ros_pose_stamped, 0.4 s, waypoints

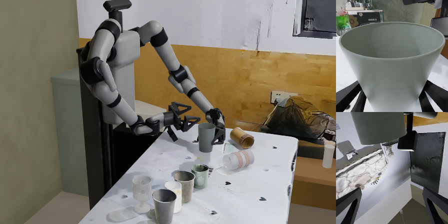R 436 -80 282, 70 71 7, -71 67 21, 89. L 479 -36 150, -12 -99 -12, -99 12 0, 66. Base. Camera 998 -1533 857, -40 85 -34, 91 42 0
right_pose: {position: {x: 0.4355, y: -0.0803, z: 0.2820}, orientation: {x: -0.198, y: 0.654, z: 0.351, w: 0.640}}
right_gripper: {position: 0.0887}
left_pose: {position: {x: 0.4790, y: -0.0357, z: 0.1496}, orientation: {x: 0.498, y: -0.559, z: 0.439, w: 0.497}}
left_gripper: {position: 0.0658}
base: {forward: 0.0000, left: 0.0000, turn_left: 0.000}

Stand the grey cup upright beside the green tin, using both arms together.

right_pose: {position: {x: 0.4289, y: -0.0945, z: 0.2780}, orientation: {x: -0.119, y: 0.702, z: 0.334, w: 0.618}}
right_gripper: {position: 0.0897}
left_pose: {position: {x: 0.4833, y: -0.0448, z: 0.0996}, orientation: {x: 0.551, y: -0.512, z: 0.482, w: 0.449}}
left_gripper: {position: 0.0580}
